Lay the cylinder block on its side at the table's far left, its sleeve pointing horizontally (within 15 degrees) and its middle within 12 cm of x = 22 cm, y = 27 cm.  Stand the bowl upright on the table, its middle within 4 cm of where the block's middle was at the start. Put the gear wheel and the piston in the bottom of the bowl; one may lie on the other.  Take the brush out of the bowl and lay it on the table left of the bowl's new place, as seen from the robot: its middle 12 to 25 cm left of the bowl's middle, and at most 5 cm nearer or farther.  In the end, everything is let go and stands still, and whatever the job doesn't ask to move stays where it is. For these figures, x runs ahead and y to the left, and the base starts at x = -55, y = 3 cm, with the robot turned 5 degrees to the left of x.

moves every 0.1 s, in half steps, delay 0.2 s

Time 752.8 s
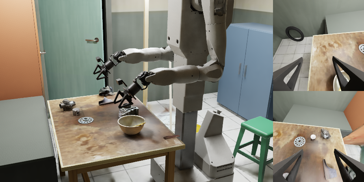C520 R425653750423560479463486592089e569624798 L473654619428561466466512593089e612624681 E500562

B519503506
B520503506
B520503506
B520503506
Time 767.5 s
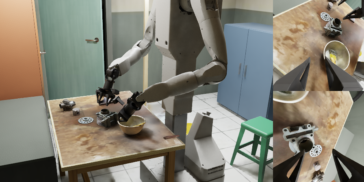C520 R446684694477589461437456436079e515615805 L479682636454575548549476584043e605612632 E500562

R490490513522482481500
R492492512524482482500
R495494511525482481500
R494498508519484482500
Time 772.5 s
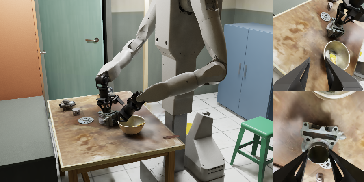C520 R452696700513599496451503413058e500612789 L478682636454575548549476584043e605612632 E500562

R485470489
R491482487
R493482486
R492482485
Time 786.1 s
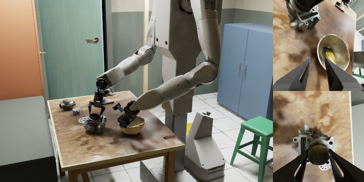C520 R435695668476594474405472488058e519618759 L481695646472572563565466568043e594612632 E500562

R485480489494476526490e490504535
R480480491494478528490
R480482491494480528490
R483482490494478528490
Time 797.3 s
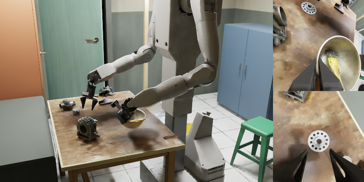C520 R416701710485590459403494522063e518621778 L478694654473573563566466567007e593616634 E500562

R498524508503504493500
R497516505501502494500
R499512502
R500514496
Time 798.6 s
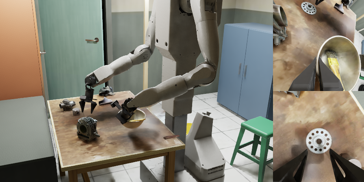C520 R415707710489592462403499525063e513620775 L478694654473573563566466567007e593616634 E500562

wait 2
R499506497 L500500504
R498510495 L499500511
R495520487501502498500 L497502525
R490526478 L496504538
R488528473 L494504557
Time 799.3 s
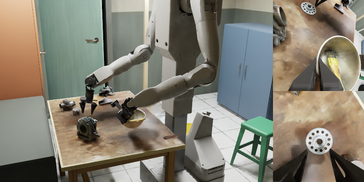C520 R415710710489592462403499525063e512619772 L478694654472573562565467568007e593616635 E500562

R488528473 L491502575
R491520481 L491502586
R495512487 L490500584
R497506492 L490502579
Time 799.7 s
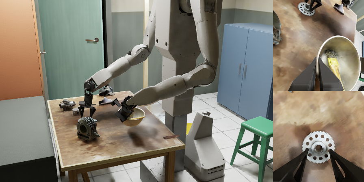C520 R413716706489592462403499526063e508617767 L477694665472573562565467568007e593618639 E500562

R498506495 L490500579
R499504497500500500460 L490500579
R499500497498500499460 L491500582
R498500499500500500460 L490500584
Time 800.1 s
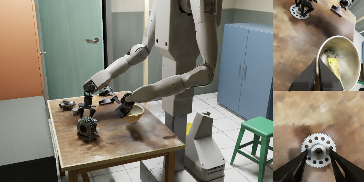C520 R413717705489592462403499526048e507616765 L475695679472573562565467568007e592620646 E500562

R500500500500500500460 L490500584
R500500500500500500460 L490500579
R500500500500500500460 L489502576
R500494500 L489508566
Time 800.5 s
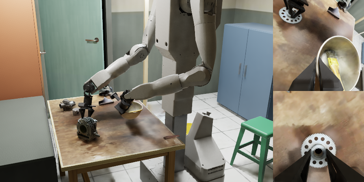C520 R413717705489592462403499526042e507616765 L473695693473573562565467568007e591622653 E500562

R500486500 L491512558
R499468502 L495522544
R496450498 L496530533
R493444497 L496528522
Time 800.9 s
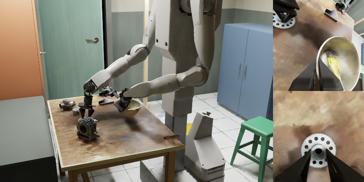C520 R414715704490592462403500526042e508617766 L472697703472573562565466568007e589624659 E500562

R488448501 L498520514
R489458504 L498514510
R493468501 L495508511
R496478500 L495506511
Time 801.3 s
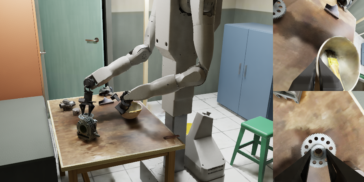C520 R414707704489592462403499525042e511619769 L473703706474573563565465568007e588624661 E500562

R496480500 L493504510
R496478500 L493502510
R494476499 L492502507
R494476499 L491502509
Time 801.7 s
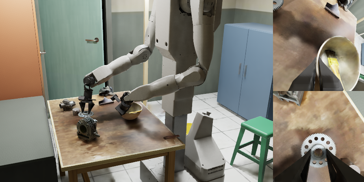C520 R414704704490592462403500526042e512619771 L473705706474573563564465568007e588624662 E500562

R494476499 L492504507
R494480499 L492502507
R496486500 L492500507
R496490500 L495500506
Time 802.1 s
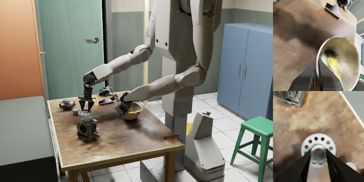C520 R414701704489592462403499526042e512619772 L473705707473573563565465568007e587624662 E500562

R496490498 L495500506
R496492498 L495500506
R495490497 L495500506
R496492498 L496500505
R496496500
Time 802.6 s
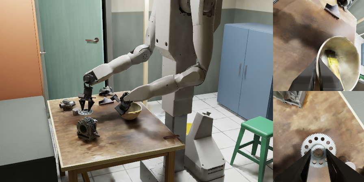C520 R414701704489592462403499526042e512619772 L472705707473573563565466568007e587624663 E500562

R496498498
hold
hold
hold
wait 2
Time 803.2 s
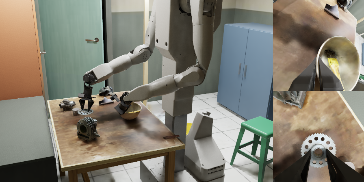C520 R414700704489592462403499525042e512619772 L472705708473573563565466567007e587624663 E500562

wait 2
L500500500500500500530
L500500500500500500530
L500500500500500500523
hold
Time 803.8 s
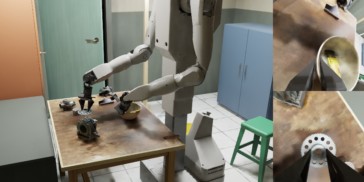C520 R414700704489592462403499526042e512619772 L472704708473573563566466567032e587624663 E500562

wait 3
L502496496
L503494493
L509486485
L512476479
L520468476497500501516
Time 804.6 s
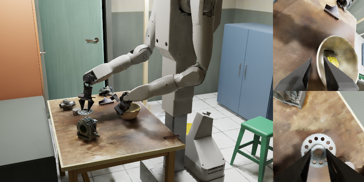C520 R414700704489592462403499526042e512619772 L471703708473572563566466567035e588624662 E500562

L529468476496500500516
L536466493492502498509
L540462505490504498500
L539458520489504499500
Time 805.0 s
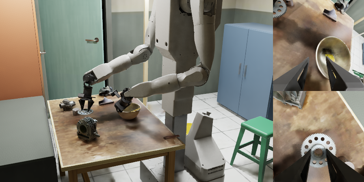C520 R414700704489592462403499526042e512619772 L474695704472574562567469568051e592624659 E500562

L541460530488504501500
L544462534488506501500
L547464533487506500500
L543468516485504500500
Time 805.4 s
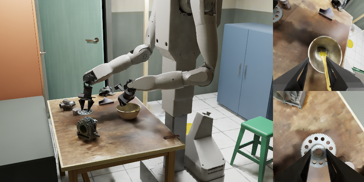C520 R414700704489592462403499526042e512619772 L481686710474578557569474567051e599623657 E500562

L542472504486504502500
L545484483484506501500
L552492469482506501500
L551498453482506501500e542484467
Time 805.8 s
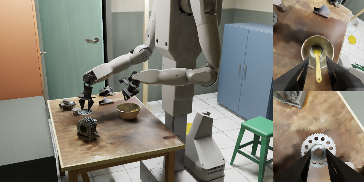C520 R414700704489592462403499526042e512619772 L488679713474583549572483567051e605622654 E500562

L552502445482506501500e545482466
L553504443480506500500
L551504447482506501500
L533504462489504499500
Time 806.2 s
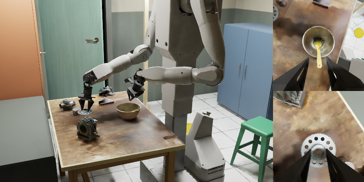C520 R414700704489592462403499526042e512619772 L497679704475588539575492565051e611619647 E500562

L530508470490502498500
L526512472489504499500e527494499
L525510479491504500500e528496506
L524516487
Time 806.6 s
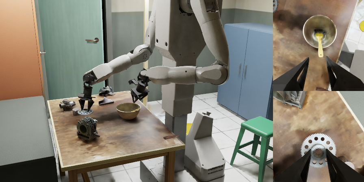C520 R414700704489592462403499526042e512619772 L502680697476592532578498563051e616617642 E500562

L518516495496502500500
L513516491
L510512489
L508514493e512504521
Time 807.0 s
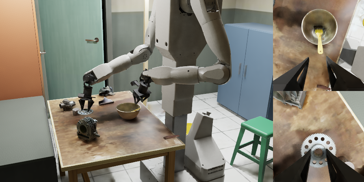C520 R414700704489592462403499526042e512619772 L504682696476592530578500562051e619616644 E500562

L506518496e513508530
L506520505
L508512517
L504506506
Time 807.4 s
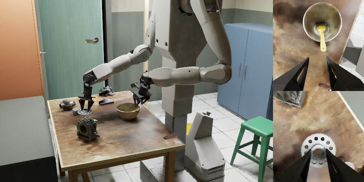C520 R414700704489592462403499526042e512619772 L504685693475593528578502562051e620617645 E500562

L504504500e506502511
Le506502511
L503500503
L505500504
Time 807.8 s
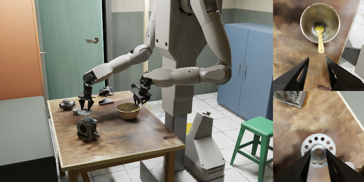C520 R414700704489592462403499526042e512619772 L504685694475593529578502562051e620617647 E500562

hold
hold
hold
hold
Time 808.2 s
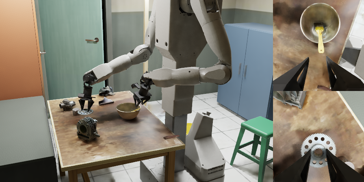C520 R414700704489592462403499526042e512619772 L505685694476593529578501562051e621617648 E500562

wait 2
L498504504
L497508505498500499500
L495518515
L494526523497498501500e498514547
L491530529e497516558
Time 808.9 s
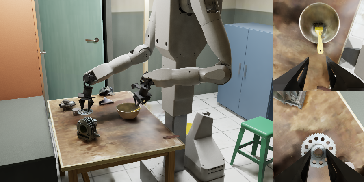C520 R414700704489592462403499526042e512619772 L505687696476593529578500562051e620618651 E500562

L491532538503496499500
L496534533
L492532516
L491526509e495508535
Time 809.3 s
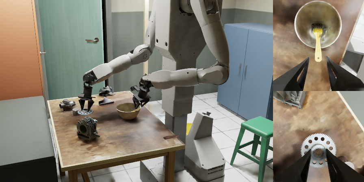C520 R414700704489592462403499526042e512619772 L504694701476593528577501564051e619621659 E500562

L491522505e497508536
L494510508
L502502510
L502500501500500500460
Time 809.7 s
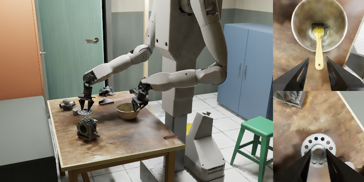C520 R414700704489592462403499526042e512619772 L502698702475593527577502564051e618622664 E500562

L501500498500500500460
L501502498500500500463
L501502498500500500479
L501500498500500500479
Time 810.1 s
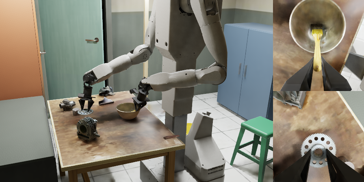C520 R414700704489592462403499526042e512619772 L502698702476593527577501564022e618622664 E500562

L500500500500500500479
L500496500
L500490500
L500482500503500503490
L499474502507500508490
L501468498514500513490e534494518
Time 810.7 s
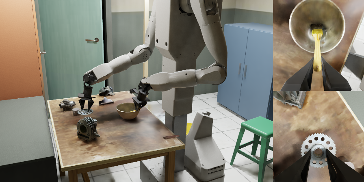C520 R414700704489592462403499526042e512619772 L502696703475593528577501564022e620622665 E500562

L503468495519500516490e540492519
L505472503523500517490
L507472514525502518490
L506476507519500516490
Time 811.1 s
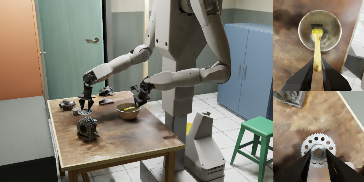C520 R414700704489592462403499526042e512619772 L501690702465585540577502564022e625620667 E500562

L502482496516498512490
L502490496508500506490
L501496498
hold
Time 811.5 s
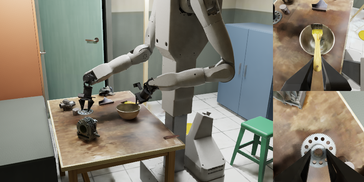C520 R414700704489592462403499526042e512619772 L502686703458576550577500564022e629619668 E500562

hold
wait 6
R505498503 L503500495500498500490
R512496503500502500490 L503500488502496501490
R527494508501504498490 L508502477503492503490
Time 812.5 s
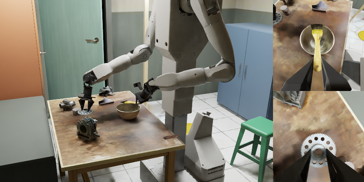C520 R414700704489592462403499525042e513620772 L502686703458576549577501564022e631619668 E500562

R542496515501506498490 L514504465503488503490
R558494518501508498490 L524506454503484503490
R571494522501508498490 L528504449505480504490
R579494524501508498490 L531504444506478505490
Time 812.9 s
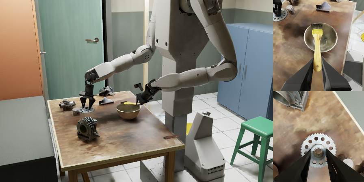C520 R418695704487591461404498529042e519621776 L503686696452574547571502570022e635617669 E500562

R579494524501508498490 L532506444508478506490
R579492525501510498490 L533506443508478506490
R573488523503510499490 L531506442506478505490
R573488523503510499490 L528510449506480505490
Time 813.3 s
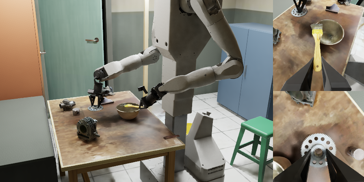C520 R433694709486592462406500534042e534625782 L508686683441570541559502581022e642614671 E500562

R578488517500508500490e592506501 L523516455506480505490
R580492517500508500490e598502493 L518530466505484503490
R584498515499510497490 L516542474505486503490
R587502512498510495490 L512554484504490502490
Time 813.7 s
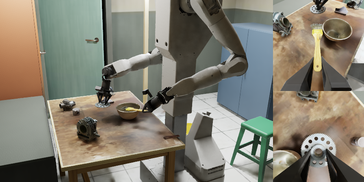C520 R445690714481592465409497541042e549625785 L512689672433566534548502588022e647612674 E500562

R583504516501510498490 L508562488504492502490
R579504519501510498490e595488491 L503568493
R581506520501510498490e594484487 L497566492502496501490
R583506516499510497490 L491558491
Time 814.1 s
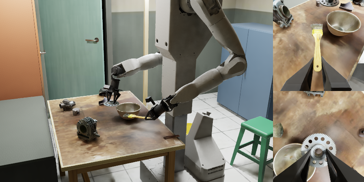C520 R460689716480592465411499546042e566624785 L517702670432565533543500590022e645613676 E500562

R586504514499508497490 L491554496501496503490
R555504510 L494532499
R546504510501504498490 L495522502
R544502509500506500490 L495520502
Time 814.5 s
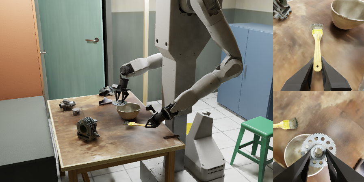C520 R474690720480592466414500552042e580621784 L516712668431565531542501591022e640615676 E500562

R548500511 L493520501
R541506506 L493512501
R532508506501502498490 L495508502
R526504505500504500490 L495508502
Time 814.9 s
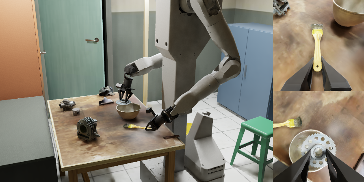C520 R480690722478592467416499554042e587618784 L516715668431565531542501591022e638616677 E500562

R523500502 L494506504
R525502503 L494506504
R523504506501502498490 L494504504
R522504506 L495502502
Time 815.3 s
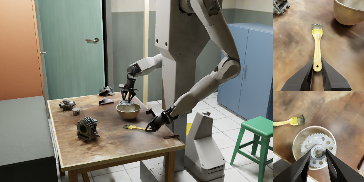C520 R483690722477592467417499555042e592617783 L516716668430565531542501591022e637617677 E500562

R521506503 L497502503
R521508503500502500490 L497502503
R514506502
R511502501e502498514
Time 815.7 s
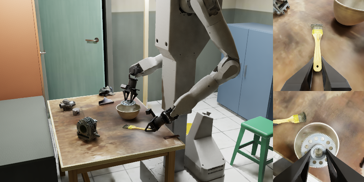C520 R486692723477592468417499556042e594615784 L516717668430564531542501591022e637617677 E500562

R506500501e499500517
R506500501
R505502504
R503500503
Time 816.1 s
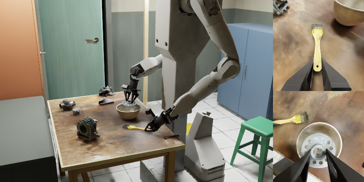C520 R487692722477592467417500556042e595615784 L515717668430564531541501591022e637617677 E500562

R504500502
R504502502
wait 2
R499504497 L500500500500498500521
R496508494 L502500501500498500521
R493524492 L502500501500500500518
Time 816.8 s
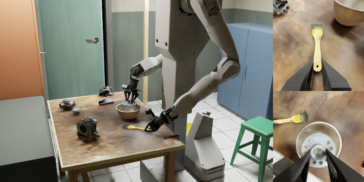C520 R488692722477592467417500556042e595615784 L515717668430564531541501591023e637617677 E500562

R488534488
R486544487 L501490498
R487552485e471512495 L501480498
R492554490e471512504 L503460495
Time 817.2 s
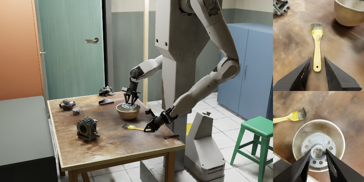C520 R487698722478592468417499556042e593616783 L515717668430564531541501591041e637617677 E500562

R496552494 L508444493
R493542501 L517440477
R496534500 L522440466
R495522496e481508513 L523446455
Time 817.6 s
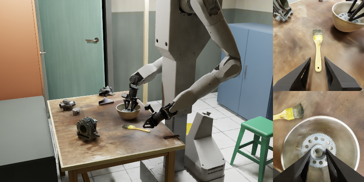C520 R487709721478592468417500556042e589618783 L514706667429563531541501591041e641615677 E500562

R494516495e480508519 L523452451
R495508496 L525458450
R491504505 L525458452
R493500501 L525458452
